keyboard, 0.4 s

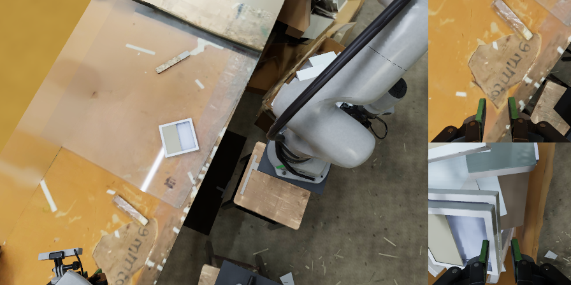R 556 1154 366, -1 100 -1, 75 0 -67, 32. L -307 775 -159, -4 98 19, 98 0 18, 32. Camera 1007, 0 97 23, 100 0 0

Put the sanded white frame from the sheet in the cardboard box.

R> r61 x1 L> x1
